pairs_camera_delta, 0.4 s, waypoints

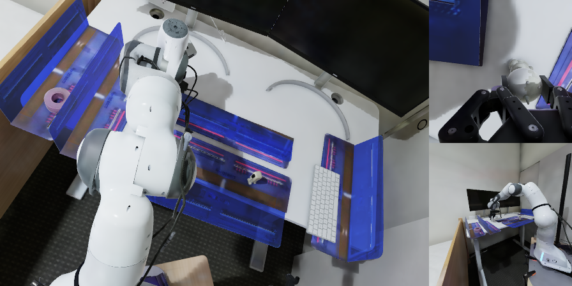R -187 -237 1180, -24 21 95, -95 -24 -19, 47. Camera 994, 28 -45 -85

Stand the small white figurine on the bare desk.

position x=-1 y=-1 z=+1 rotation rx=+0.1 ry=-0.2 rz=-0.2 grip=-40
